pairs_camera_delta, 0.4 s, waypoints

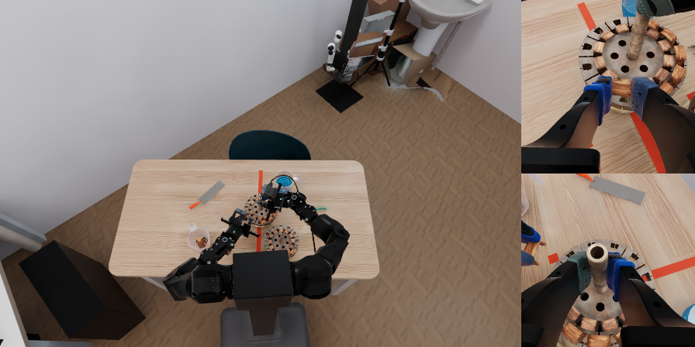R -1 112 1303, -75 2 66, 36 -83 43, 14. L -55 181 1296, 38 -44 81, 91 36 -23, 18. Camera 1370, -2 -48 -88

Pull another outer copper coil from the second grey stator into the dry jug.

R: position x=-15 y=-27 z=-35 rotation rx=+2.5 ry=-5.5 rz=+9.7 grip=-14 | L: position x=-65 y=+22 z=-3 rotation rx=-2.3 ry=+0.1 rz=+3.4 grip=-18
